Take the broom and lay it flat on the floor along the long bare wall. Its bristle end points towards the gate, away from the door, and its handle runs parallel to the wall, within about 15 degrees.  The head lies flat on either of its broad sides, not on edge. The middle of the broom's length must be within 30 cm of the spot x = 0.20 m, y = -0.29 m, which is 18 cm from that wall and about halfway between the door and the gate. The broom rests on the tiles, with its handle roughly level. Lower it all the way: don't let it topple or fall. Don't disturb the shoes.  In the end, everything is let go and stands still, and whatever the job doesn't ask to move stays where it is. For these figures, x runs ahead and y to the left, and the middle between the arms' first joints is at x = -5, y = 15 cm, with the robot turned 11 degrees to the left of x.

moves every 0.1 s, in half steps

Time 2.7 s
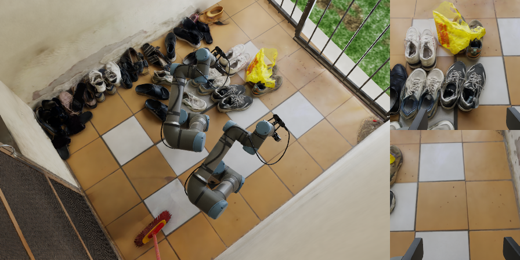C569 R617971428540588527558498419088 L539970539540587528560498420087

R495502486499498502500 L502494511
R489502475499494502500 L503490522
R478506449496488502500 L507480545
R470508436496484502500 L509476559
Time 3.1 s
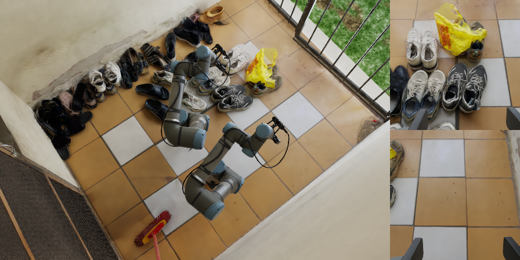C569 R615971422538589527562498422088 L540968543540587528560498420087

R457512409495480504500 L513468584
R449512396494478505500 L515466598
R435516378492474504500 L520468616
R428518375490472503500 L521472624
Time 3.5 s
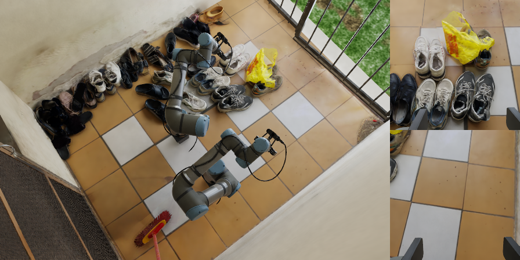C569 R605974403531591528573496432088 L543962562540587528560498420087

R420520372489470502500 L523480631
R418522375489472502500 L522484633
R412524379487472501500 L522494633
R407524383487472501500 L521500631
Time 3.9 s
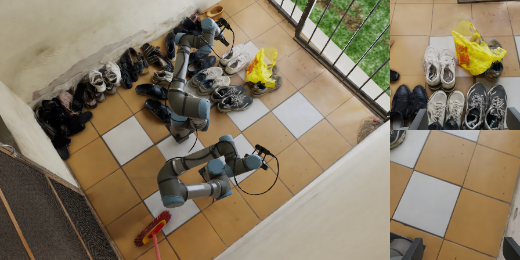C569 R592978382526593527583493444088 L547960583540587528560498420087

R403524389486472499500 L521510631
R399524391488472499500 L521514631
R398522399487474498500 L521522631
R398524403487474498500 L522528630
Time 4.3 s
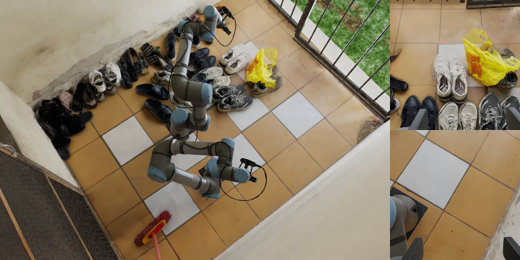C569 R573982362522595523591489461088 L550962607540587528560498420087

R397522410484474498500 L520538629
R394522411484474498500 L521542627
R391520415484474498500 L519550623
R390520417486476499500 L520554621
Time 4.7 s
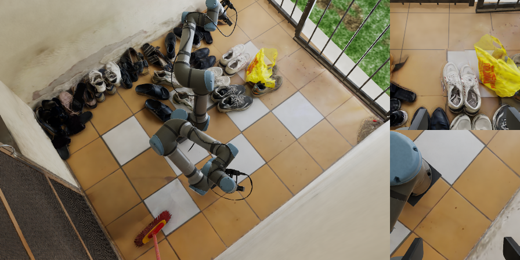C569 R552987344519597516597484480088 L555971632540587528560498420087

R383520420484474498500 L519558610
R380520420484474498500 L518556605
R373520422484474495500 L515552585
R372520424485474497500 L512548575
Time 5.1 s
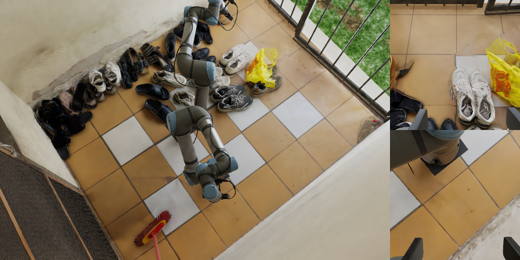C569 R532990332519598511598482495088 L557980649540587528560498420087

R367520428482474497500 L509540556
R367520428482474497500 L507534545
R365522431482474497500 L504522528
R365522434484474495500 L503516520
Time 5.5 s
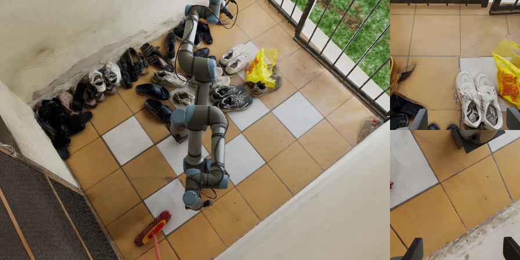C569 R508995319520598504597480514088 L559987657540587528560498420087

R364522438484474495500 L502506511
R364524438482476494500 L501502506
R363526440481476496500
R362528441479476495500
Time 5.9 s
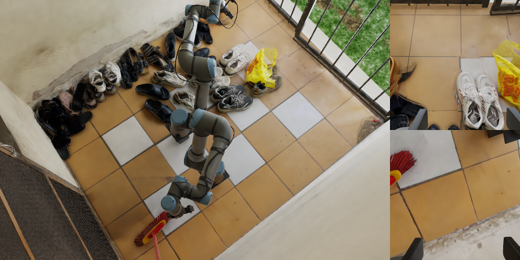C569 R483999308523597496593479531088 L559987658540587528560498420087

R364530443481476496500
R364532443479476495500
R364534443479476495500
R362536444478476496500
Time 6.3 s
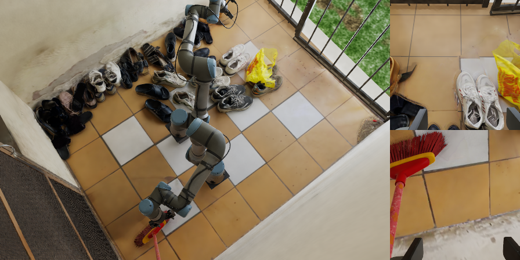C569 R455999296528595486585482550088 L559987658540587528560498420087

R373538447480476497500
R381538450480478497500
R400534454481480496500
R411532460484484495500
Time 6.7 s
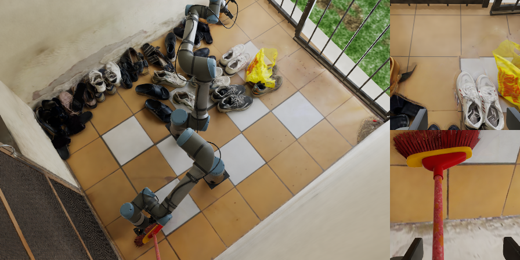C569 R435999287532592479577487563088 L559987658540587528560498420087

R435526467487486498500
R444522474491490499500
R466514482493494500500
R474510488496496499500
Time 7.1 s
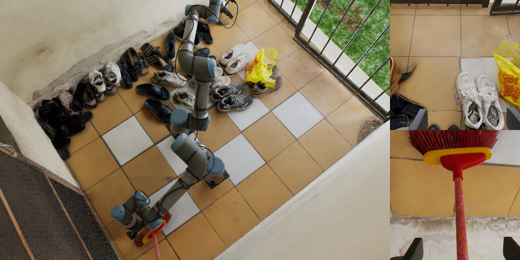C569 R426999283535591476573490567088 L559987658540587528560498420087

R489504495
R492502497
hold
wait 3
R509512494497500498493
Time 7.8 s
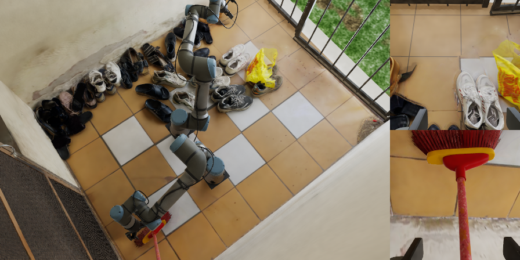C569 R425999282535590475572491568087 L559987658540587528560498420087

R519526487494500495493
R536548477490502493480
R544558470487502491486
R551566468487502488475
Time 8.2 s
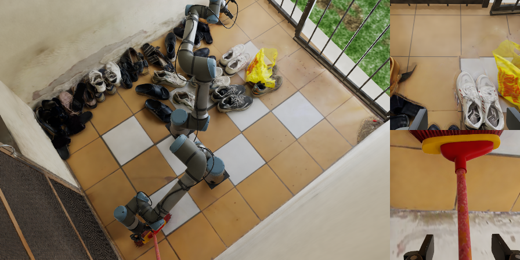C569 R431999278539587469573492568066 L559987658540587528560498420087

R551566468487502488487
R543556472493502492486
R532546476
R520530483500500500460
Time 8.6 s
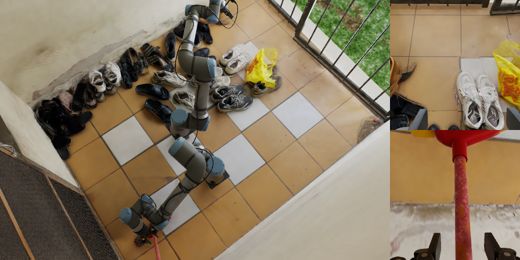C569 R438999273542583464573492568051 L559987658540587528560498420087

R514524488500500500460
R508512493500500500460
R504506498500500500466
R503502500500498500480
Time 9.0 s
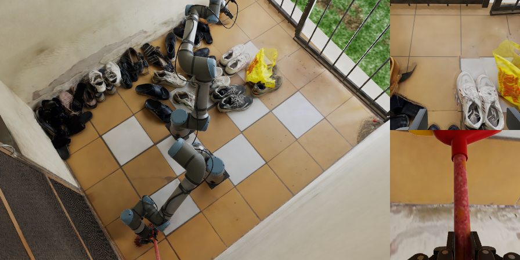C569 R439999272542583464573492568020 L559987658540587528560498420087

R503502500500498500480
R503502500500500500480
R501502498
hold
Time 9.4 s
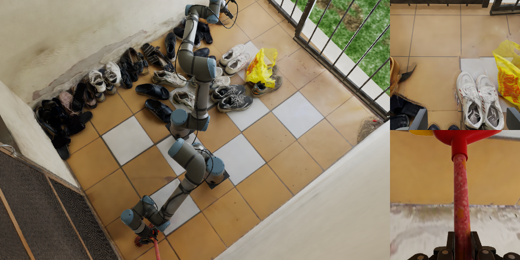C569 R439999272542583464573492568020 L559987658540587528560498420087

hold
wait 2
R498492503
R498486506
R494468515
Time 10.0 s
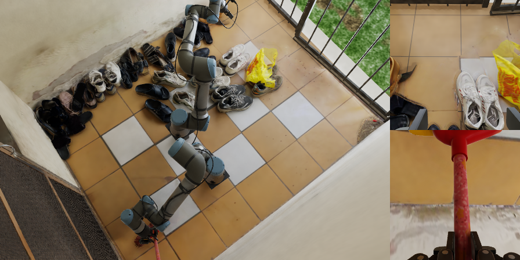C569 R439999273543583465573491568020 L559987658540587528560498420087

R489454519
R485442524
R486444522
R490456517
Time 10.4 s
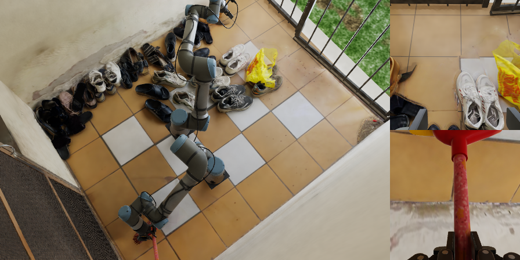C569 R437999277543583465573491568020 L559987658540587528560498420087

R492468511
R495484506
R496490502
R497496500
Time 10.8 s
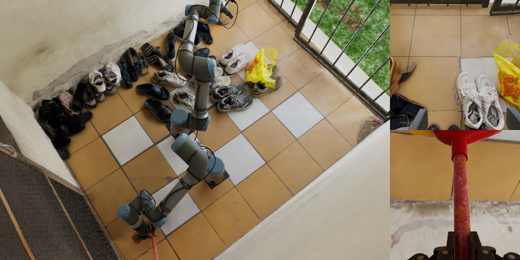C569 R437999278543583465573492568020 L559987658540587528560498420087

R498496499
R498496499
R498496499
R500496500
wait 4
R508496503
R516490505500504497490
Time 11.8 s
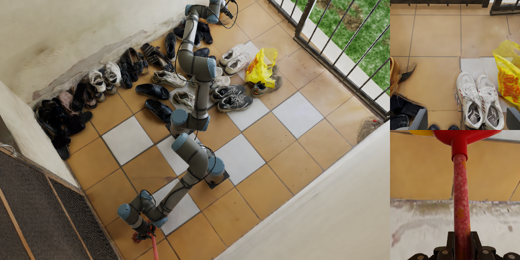C569 R437999278542583464573492568020 L559987658540587528560498420087

R537478507498510496490
R553470509498516493490
R577458514498520493490
R590454519497524490490
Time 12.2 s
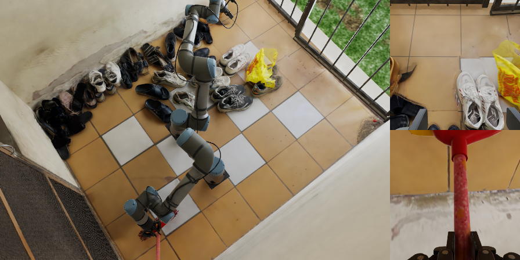C569 R445999280542581459578490561020 L559987658540587528560498420087

R611448521495528489490
R622448522497530488490
R632450522499532487490
R634456523502530487490
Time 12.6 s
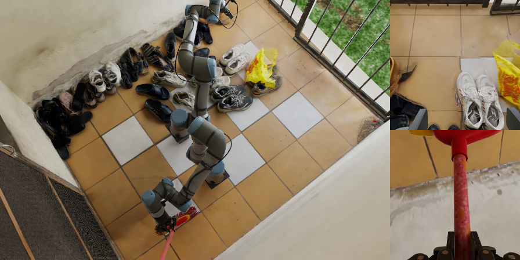C569 R470999284539577449589484543020 L559987658540587528560498420087

R634466526505530486490
R634470526505528486490
R637480526508528486490
R637482526509526487490
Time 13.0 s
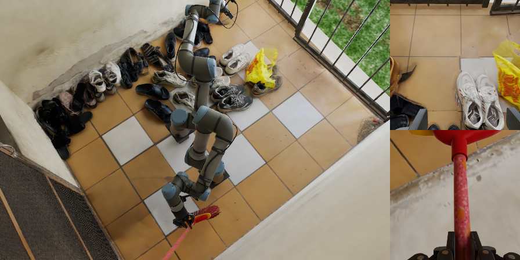C569 R495999289536576446593475526020 L559987658540587528560498420087

R638492529512526487490
R636494530513524485490
R637502536515522483490
R637504540516520482490
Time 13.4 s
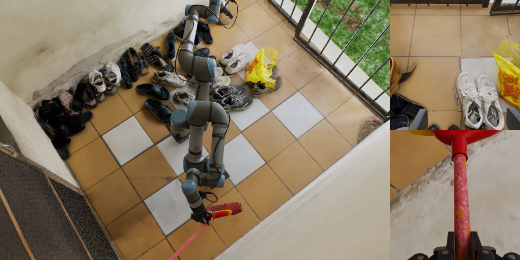C569 R520999295535577447593464509020 L559987658540587528560498420087

R630512553519518484490
R627514560520516483490
R616518572523514485490
R611522579525514483490
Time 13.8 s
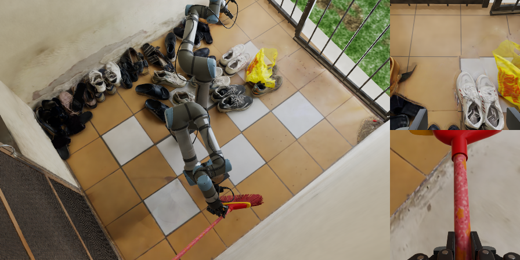C569 R542999307538580454589454494020 L559987658540587528560498420087

R595528580527516487490
R587532578527516487490
R573538576530518492490
R567542574532518494490
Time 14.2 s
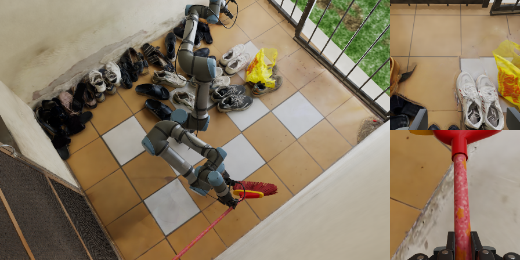C569 R558999321540585465584451476020 L559987658540587528560498420087

R569550575536520499490
R573550576536520502490
R582558585539520504490
R587560588539520504490
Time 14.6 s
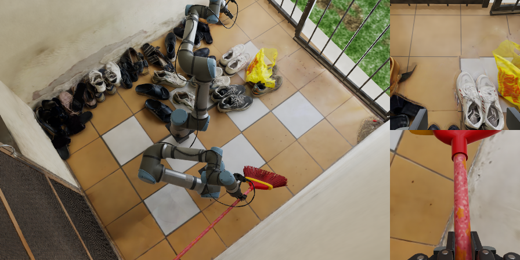C569 R572999336536591481579459455020 L559987658540587528560498420087

R590568590538518503490
R591568586535516503490
R592572584532514504490
R594572581531512505490
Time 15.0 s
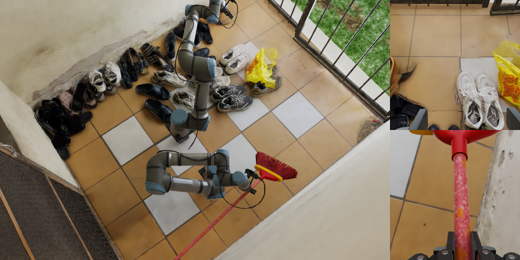C569 R589999352534594498574472439020 L559987658540587528560498420087

R594576578529510504490
R593576576526510504490
R592580574525508503490
R591582572523506502490
